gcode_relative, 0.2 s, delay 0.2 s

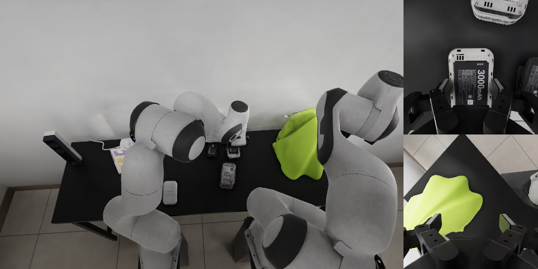R 241 -461 351, 2 -2 -100, -72 70 -3, 85. L 410 -136 38, -2 -1 -100, 0 100 -1, 60. Camera -169 33 1129, 52 -1 -85, -6 -100 -2

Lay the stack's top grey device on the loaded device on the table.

T2 G91 G1 X0.0 Y0.0 Z0.0 A0.0 B0.0 C0.0 S19.5
